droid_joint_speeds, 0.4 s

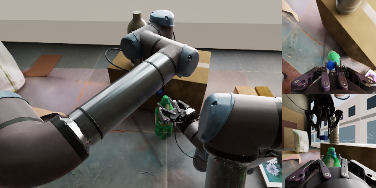R joints 82 -54 129 -256 -47 -179, 585 -60 244, 83 56 0, 56 -83 0, 56. L joints 48 -69 66 -87 -89 105, 574 -35 330, 0 1 -100, 56 -83 -1, 31. Camera -8 -3 866, 72 6 -69, 3 -100 -5

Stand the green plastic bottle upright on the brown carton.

[0.00, 0.00, 0.00, 0.00, 0.00, 0.00, 0.82, 0.01, -0.01, 0.01, 0.00, 0.00, 0.01, 0.99]
